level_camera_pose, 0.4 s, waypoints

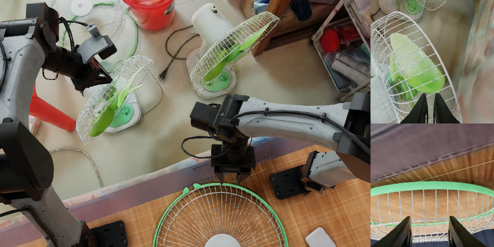R 113 758 41, 0 80 -60, 100 -5 -6, 38. L -202 701 293, 54 84 5, 52 -29 -80, 9. Camera 817, 0 97 24, 100 0 0
R528689260500580440600495494038 L450675323554584505552471420009

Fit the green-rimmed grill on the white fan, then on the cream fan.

R526696254494581441600500490037 L449675323554584505552471420008
